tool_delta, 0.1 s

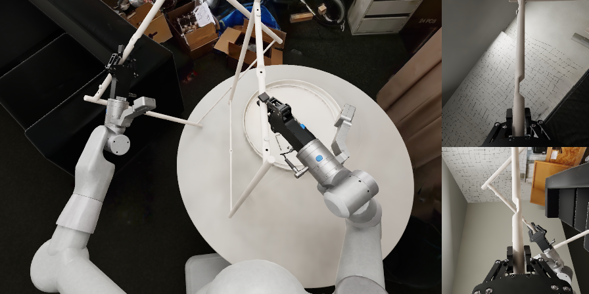R 96 530 334, -58 1 81, 1 100 0, 16. L -264 612 547, 17 -49 86, 65 71 27, 17. Camera 1113, 0 92 39, 100 0 0

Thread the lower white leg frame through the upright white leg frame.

R472487504502495500484 L499506499498500500483
